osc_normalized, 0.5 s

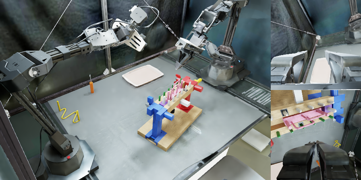R -59 -31 280, 9 49 -87, -6 87 49, 0. L 131 14 366, 36 -89 -28, -87 -22 -43, 35. Camera -573 586 755, 63 -49 -60, -62 -79 0

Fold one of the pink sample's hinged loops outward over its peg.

[-0.076, 0.178, -0.181, 0.000, -0.134, 0.217, 1.00, -0.037, 0.313, 0.022, 0.148, 0.172, 0.166, -0.14]
